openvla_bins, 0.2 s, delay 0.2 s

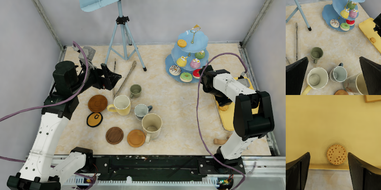R 420 12 970, 82 18 54, 11 88 -46, 63. L -125 -83 771, 63 -53 56, 75 26 -60, 89. Camera 950, -4 -49 -87

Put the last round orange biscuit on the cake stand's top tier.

128 128 128 128 128 128 183 128 128 128 128 128 128 254
